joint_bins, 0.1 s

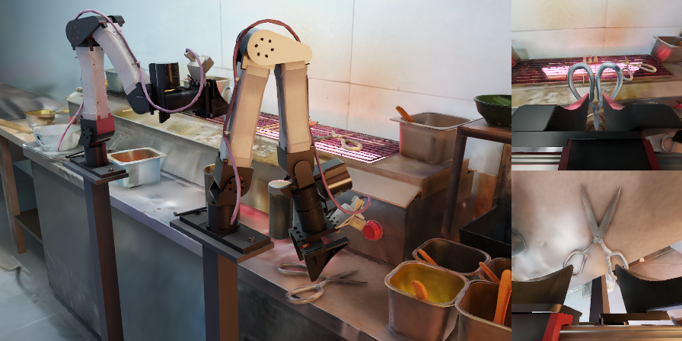R joints -27 102 17 12 1 4, 177 -378 23, 27 -14 -95, -52 -85 -2, 87. L joints -71 90 35 58 -68 2, 260 13 313, 100 -6 2, -6 -100 0, 27. Camera -578 -1022 575, 64 70 -32, 74 -68 0

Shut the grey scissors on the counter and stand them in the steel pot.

128 128 128 128 128 128 255 128 128 128 128 128 128 0
